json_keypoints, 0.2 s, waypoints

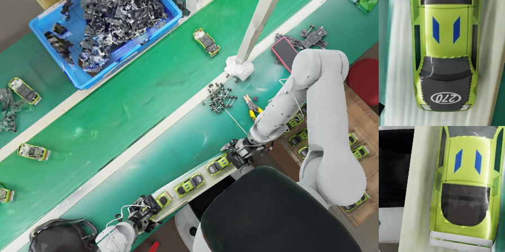R 159 -141 22, -8 75 -65, 99 -1 -13, 115. L 220 236 25, 1 -50 -87, -100 -1 0, 113. Camera 244 13 1168, 12 -10 -99, -64 -77 0
{"right": {"points": [168.5, -231.1, 99.7, 91.5, -140.1, 30.6, 225.7, -141.1, 12.5]}, "left": {"points": [218.8, 295.9, 129.1, 153.0, 235.1, 25.1, 286.4, 236.9, 25.1]}}

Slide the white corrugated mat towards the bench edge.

{"right": {"points": [161.7, -234.1, 97.0, 84.4, -144.5, 28.0, 214.9, -145.3, 7.4]}, "left": {"points": [217.4, 295.2, 128.0, 151.8, 234.4, 24.4, 283.7, 236.0, 23.9]}}
